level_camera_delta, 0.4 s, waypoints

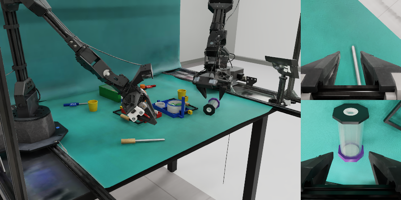R 259 396 1115, 13 95 27, -90 0 43, 55. L 8 377 849, 70 71 7, 0 10 -100, 30. Camera 463, 0 35 94, 100 0 0

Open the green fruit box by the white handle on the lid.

R497491494497501501501 L573476588523527517501
